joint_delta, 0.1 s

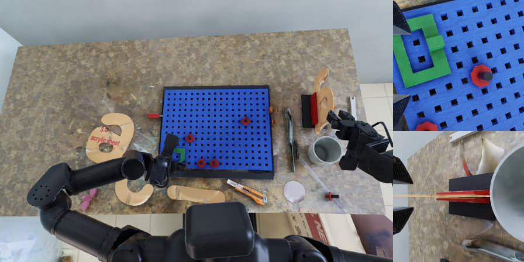R joints 77 -81 -87 -115 69 -46 29, 474 -474 215, 71 -5 -70, 7 100 0, 30. L joints 77 111 64 -139 135 31 63, 321 184 76, 29 -6 -96, -34 -94 -5, 77. Camera 145 -14 1127, 28 9 -95, 1 -100 -9

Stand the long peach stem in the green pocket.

R500500500500500500500499 L475536504499488620456501
